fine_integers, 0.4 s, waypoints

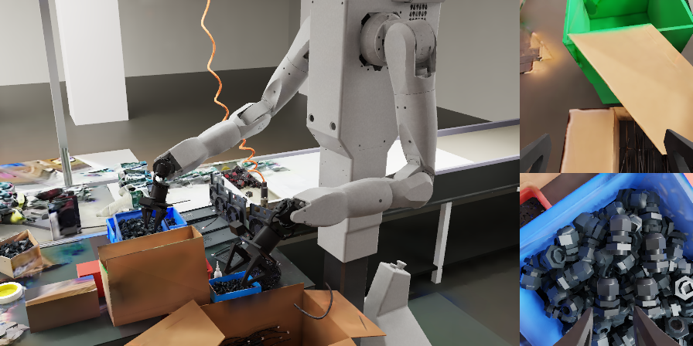R 645 -294 169, 36 18 -91, 71 -69 14, 32. L 601 303 275, 79 10 -61, 0 -99 -15, 89. Base. Head -20 60. Camera 1084 1305 958, -45 -82 -34, -88 48 0
64480,-29400,16856,-27962,-12176,-6499,3152,60127,30325,27485,-26999,942,-13094,8920,0,0,0,-3441,10549

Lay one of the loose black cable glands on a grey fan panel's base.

65033,-28843,15315,-27948,-12169,-6457,3031,60120,30325,27477,-27003,944,-13085,8895,-23,-7,-1,-3441,10550
